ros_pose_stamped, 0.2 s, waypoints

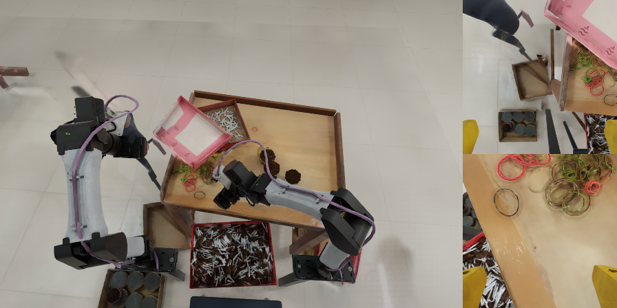R 241 51 82, 28 49 -82, 85 -52 -2, 80. L 276 358 296, 45 -1 -89, -1 -100 1, 94. Camera -121 27 957, 51 1 -86, 5 -100 2
right_pose: {position: {x: 0.2410, y: 0.0506, z: 0.0824}, orientation: {x: -0.834, y: -0.465, z: -0.253, w: 0.155}}
right_gripper: {position: 0.0795}
left_pose: {position: {x: 0.2761, y: 0.3577, z: 0.2961}, orientation: {x: 0.973, y: -0.002, z: 0.231, w: 0.004}}
left_gripper: {position: 0.0944}

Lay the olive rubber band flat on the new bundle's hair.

right_pose: {position: {x: 0.2408, y: 0.0867, z: 0.0717}, orientation: {x: -0.828, y: -0.463, z: -0.275, w: 0.156}}
right_gripper: {position: 0.0804}
left_pose: {position: {x: 0.2761, y: 0.3576, z: 0.2962}, orientation: {x: 0.973, y: -0.002, z: 0.231, w: 0.005}}
